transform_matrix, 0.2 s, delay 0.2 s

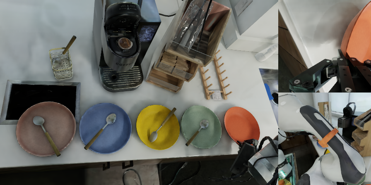R 379 -511 29, 59 -22 -78, 72 -30 62, 3. Camera 300 201 864, 36 -27 -89, -10 -96 25
matrix: 0.372 0.719 0.587 0.379 0.928 -0.303 -0.217 -0.511 0.022 0.625 -0.780 0.029; gripper: 0.003

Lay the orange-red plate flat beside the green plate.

matrix: 0.364 0.729 0.580 0.376 0.931 -0.300 -0.207 -0.506 0.023 0.616 -0.788 0.024; gripper: 0.027
